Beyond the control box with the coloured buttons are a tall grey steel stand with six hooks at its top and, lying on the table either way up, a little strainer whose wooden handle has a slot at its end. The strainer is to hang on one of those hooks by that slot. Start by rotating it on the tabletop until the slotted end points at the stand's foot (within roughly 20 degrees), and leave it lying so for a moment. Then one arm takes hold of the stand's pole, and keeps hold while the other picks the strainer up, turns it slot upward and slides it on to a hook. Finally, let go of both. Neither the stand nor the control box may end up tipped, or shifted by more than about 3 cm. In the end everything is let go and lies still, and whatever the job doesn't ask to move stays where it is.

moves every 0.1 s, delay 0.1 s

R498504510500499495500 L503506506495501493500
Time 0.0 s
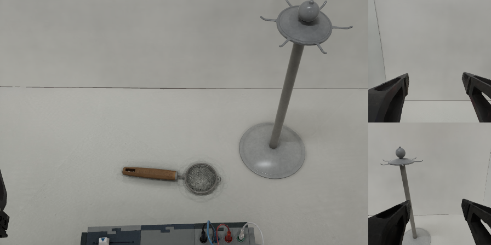C555 R570624323496501600600505504067 L426619325499494600600502501068

R497508521500497491500 L505511511490502487500
R495512531499495489500 L508512517486503483500
R496510536499494490500 L509508519486503482500
R494507538500493491500 L510506521486502482500
R494506539500492492500 L511506521486501483500
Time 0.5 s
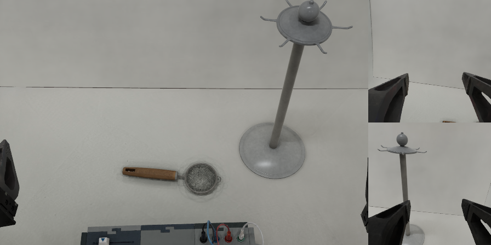C555 R569630333491506599599492509067 L429626330502513599598482500068

R494505540501491494500 L512505522486500483500
R495504540502490496500 L513505523486500482500
R495505540502490497500 L514506524485499483500
R494504539502489497500 L515505524485498483500
R493507538502488498500 L515506524485497485500
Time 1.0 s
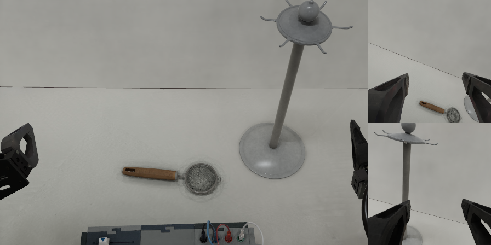C555 R567637350479509597596484523067 L434633339508537593590457509068

R493509536502487499500 L516507524485497486500
R493512534501486500500 L516508525485496487500
R492515532500486500500 L517509525485495487500
R492518528499486501500 L518511525484494488500
R491520525499486502500 L519511525484494488500
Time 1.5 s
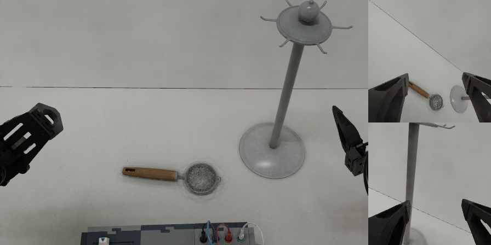C555 R565646365460512591590484541067 L441641349512559580576443530068

R491522521499487502500 L520514524484493489500
R491524519498487503500 L520514524484492489500
R489526515497487503500 L521517523484492491500
R489526513497487503500 L522518523484491491500
R493513509499492502500 L514507515491494495500
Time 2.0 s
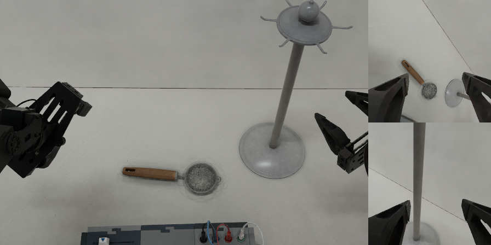C555 R561661372443516580580490559067 L450653358514578561562445556068

R493512507499493502500 L515507514491494496500
R492516507498492503500 L517511517489492495500
R494512506499493503500 L515508514492493496500
R493512505499493503500 L515510513492493497500
R492515505499492503500 L517514514490491497500
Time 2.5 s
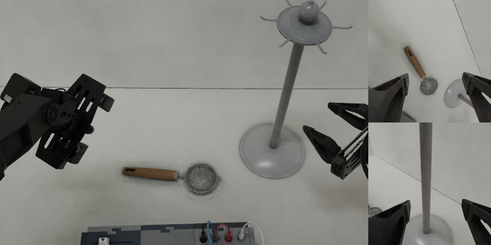C555 R558673374433518572573497568067 L457663363513588546551454573068

R492512504499493502500 L515510512491493497500
R495501503501496501500 L516512511491493498500
R498492503 L518514512490490498500
R499489504 L517512511492491498500
R499488504 L517514509492492499500
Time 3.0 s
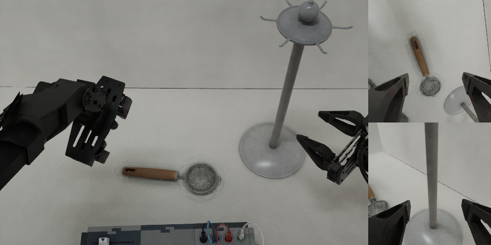C555 R556679374428519567568501573067 L464675366511595529539469587068

R499488504 L517516509491491500500
R499489504 L516515508491491500500
R500490503 L517516506492491501500
R500491502 L517517506492490501500
R500492502 L516517505492490501500
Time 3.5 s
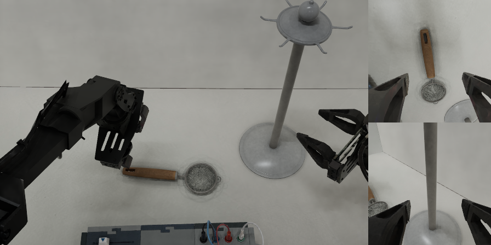C555 R556679375428519567568500573067 L470689367506599513527486595068

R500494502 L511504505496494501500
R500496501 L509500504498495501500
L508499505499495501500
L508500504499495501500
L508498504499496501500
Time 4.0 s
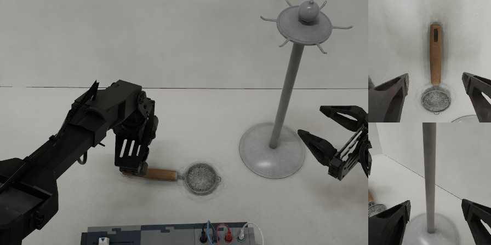C555 R556677375428518567568499573067 L474699367502600502518497598068

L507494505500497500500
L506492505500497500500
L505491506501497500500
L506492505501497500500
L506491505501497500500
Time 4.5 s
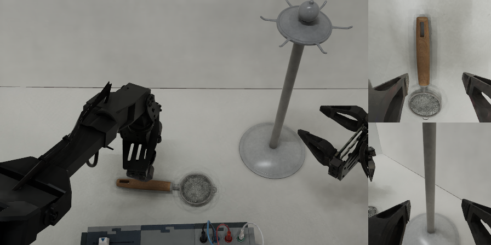C555 R556677375428518567568499573067 L476703366500600497514503599068

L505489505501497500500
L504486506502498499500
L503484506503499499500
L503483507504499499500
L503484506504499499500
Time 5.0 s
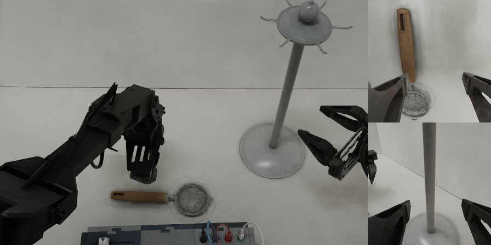C555 R556677375428518567568499573067 L477705366499600495512505599068

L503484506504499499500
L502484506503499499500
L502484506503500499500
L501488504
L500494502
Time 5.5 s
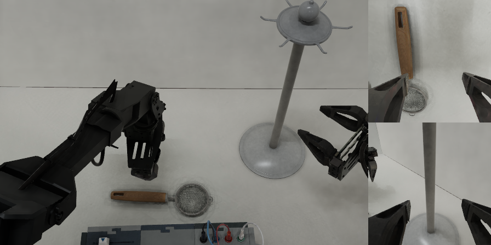C555 R556677375428518567568499573067 L477702367499600497511503599068

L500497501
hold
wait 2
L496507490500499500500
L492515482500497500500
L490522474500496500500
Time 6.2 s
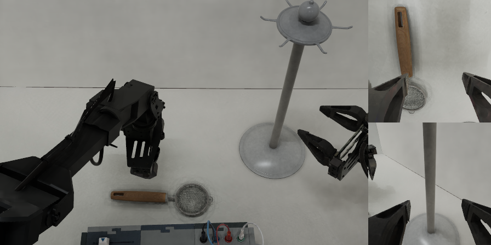C555 R556677375428518567568499573067 L477702366500600498511502599068

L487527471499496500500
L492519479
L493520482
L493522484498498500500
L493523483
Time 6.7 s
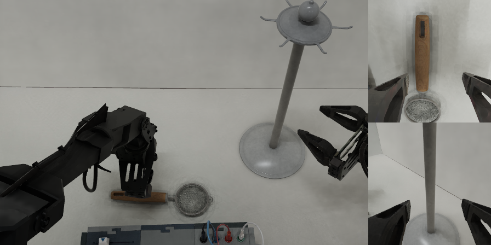C555 R556677375428518567568499573067 L474709359500600500507500600068

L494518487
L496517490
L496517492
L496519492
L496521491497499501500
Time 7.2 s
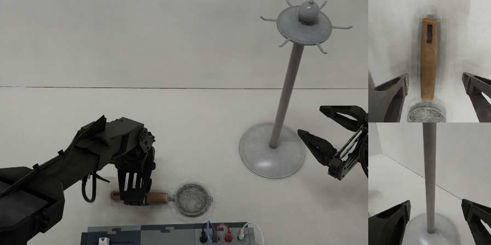C555 R556677375428518567568499573067 L473712357501600501506499600068

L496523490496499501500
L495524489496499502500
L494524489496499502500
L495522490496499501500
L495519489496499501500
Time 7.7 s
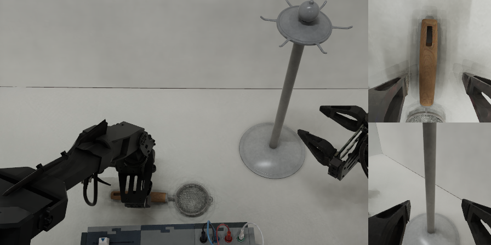C555 R556677375428518567568499573067 L473715357501600502506498600068

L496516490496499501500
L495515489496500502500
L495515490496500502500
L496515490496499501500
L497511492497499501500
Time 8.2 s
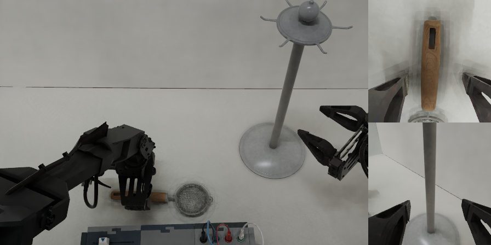C555 R556677375428518567568499573067 L473717356501600501506499600068

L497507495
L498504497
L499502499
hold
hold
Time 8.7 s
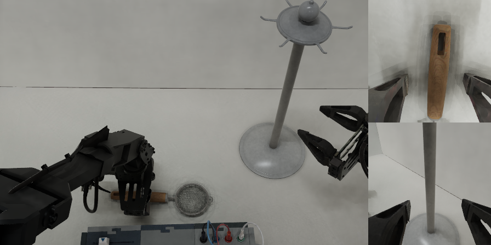C555 R556677375428518567568499573067 L472720355500600498505502600068

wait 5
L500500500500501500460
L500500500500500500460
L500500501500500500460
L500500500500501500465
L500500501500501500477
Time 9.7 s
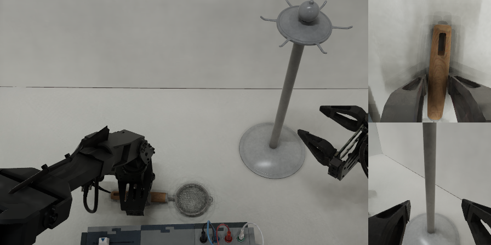C555 R556677375428518567568499573067 L472720355500600498505502600022

L500499501500500500480
L500499501500500500480
L500500500500500500480
L500499511500508500490
L501499523500517500490
L500499520501513500490
L499499522501512499490
